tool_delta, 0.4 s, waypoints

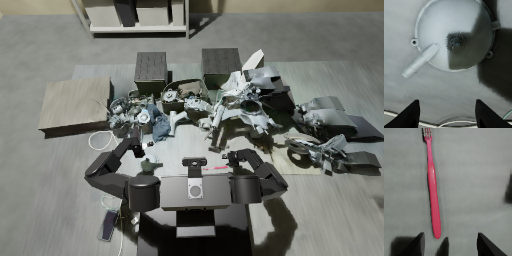R 270 1415 488, -47 88 7, 2 -7 100, 45. L -336 1351 519, 0 100 0, 37 0 -93, 48. Camera 1514, 1 88 47, 100 -1 0

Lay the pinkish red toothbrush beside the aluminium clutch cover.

R476488509512494491501 L500500500500500500502
